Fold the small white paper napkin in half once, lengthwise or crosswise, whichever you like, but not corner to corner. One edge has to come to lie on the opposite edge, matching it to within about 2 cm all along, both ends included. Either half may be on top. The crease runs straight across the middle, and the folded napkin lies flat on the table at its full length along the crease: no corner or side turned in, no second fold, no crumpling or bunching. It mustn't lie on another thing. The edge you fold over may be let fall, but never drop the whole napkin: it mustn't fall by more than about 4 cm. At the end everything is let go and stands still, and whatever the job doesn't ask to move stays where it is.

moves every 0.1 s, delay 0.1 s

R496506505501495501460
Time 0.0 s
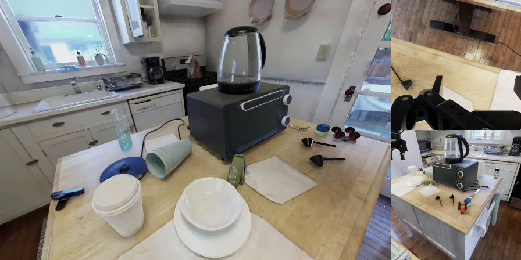C528 R572514295527595485440505420088e643417232

R493513511501490502460
R488524519502483505460
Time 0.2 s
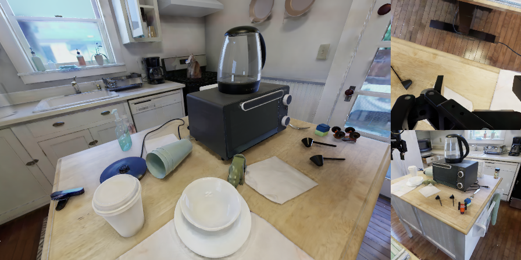C528 R572514296526595486441504420080e643417232

R485533525503477506460
R484539528503474506469
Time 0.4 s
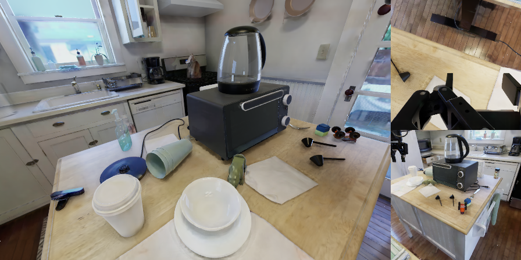C528 R570517298525596489447504415059e642417233

R484541528502472506480
R484542527502471507490
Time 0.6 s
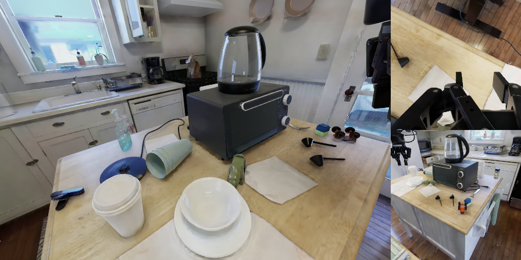C528 R567523302523597493458504410039e640417235

R485543526501471507500
R486544524501471508500
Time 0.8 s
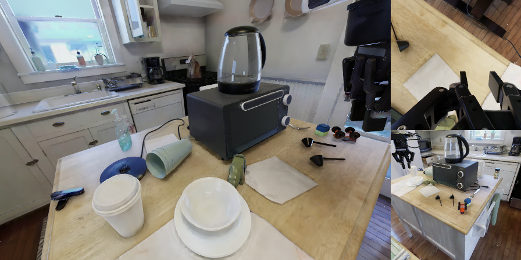C528 R564529306520598497470503405033e637417238

R487544523500471508500
R488545521500471508500
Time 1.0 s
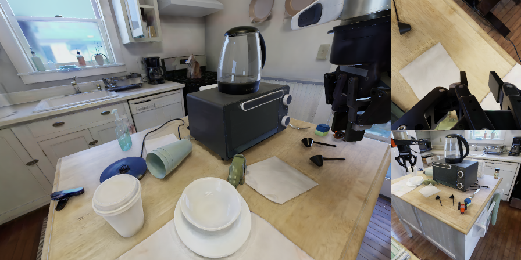C528 R562536309516599499484502401033e635417241

R489545520499471507500
R492533515500479505500
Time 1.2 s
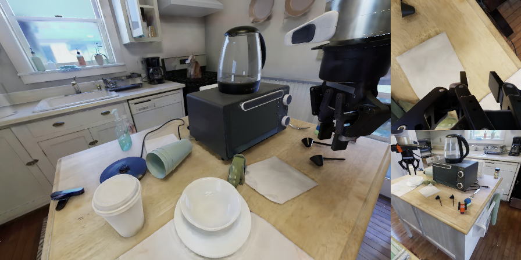C528 R560542312512599501497501400033e632417245

R493531513499480505500
R493528511499481505500
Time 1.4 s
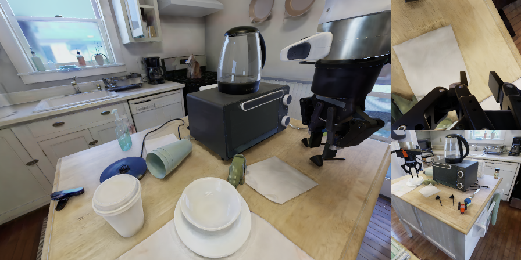C528 R559548314509600501508501400033e629417248

R493526510499481505500
R494520507499487504500
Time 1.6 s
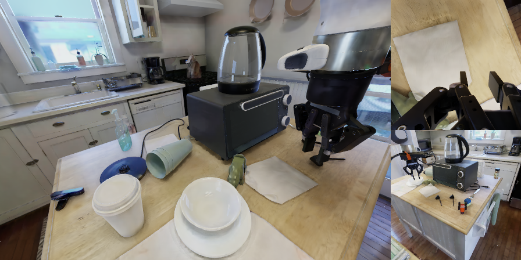C528 R559551315508600502515500401033e627418250

R494518505499489504500
R494515504499490504500
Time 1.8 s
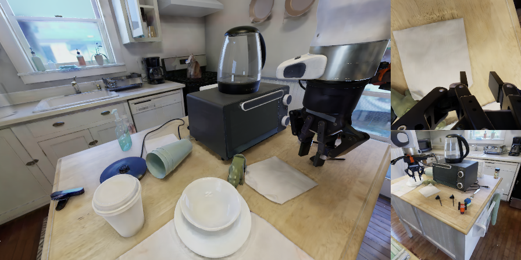C528 R558555316506600502522500403033e625418252

R495514504499490504500
R496513503499491504500
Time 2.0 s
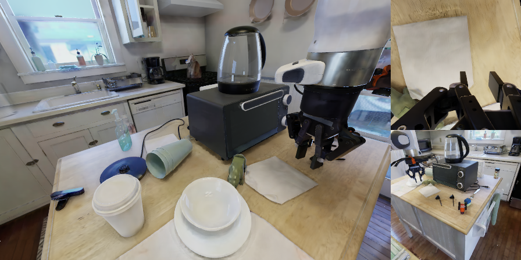C528 R558557317505600502527500404033e624419254

R496512503499492503500
R497511503499493503500
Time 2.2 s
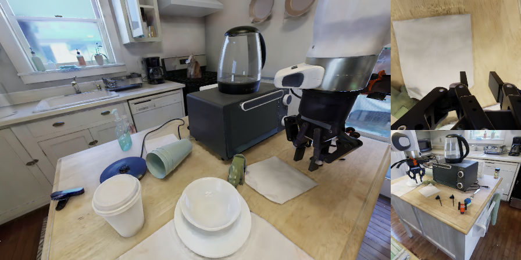C528 R557559317504600501531500405033e623419255

R496510503499494503500
R496510503499494503500
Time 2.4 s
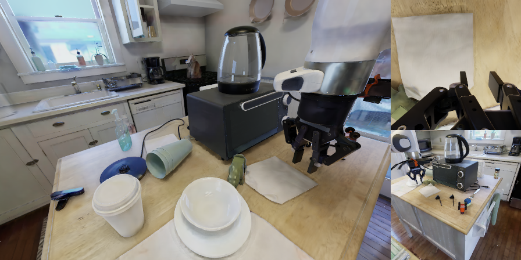C528 R557561317503600501535500406033e622420256

R497507503499495503500
R498505503499496503500
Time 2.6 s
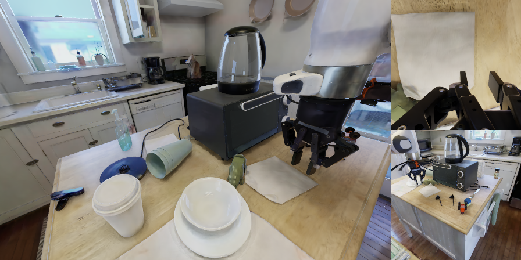C528 R557562317502600500537500407033e621420257

R498502503500498502500
R498500503
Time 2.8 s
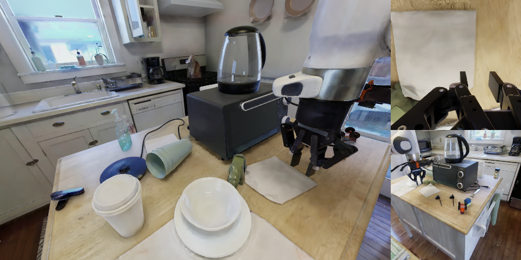C528 R557563317502600500538499408033e620420257

R498500503
R498500503
